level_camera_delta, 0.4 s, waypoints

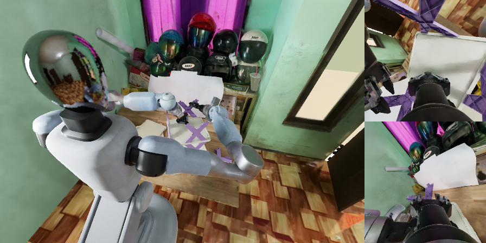R 76 655 932, -44 37 82, 79 60 15, 55. L 48 772 843, 44 87 24, -77 50 -40, 0. Camera 1134, 0 66 75, 100 0 0

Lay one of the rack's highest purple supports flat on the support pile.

R497505503499500499445 L501506499500500500500
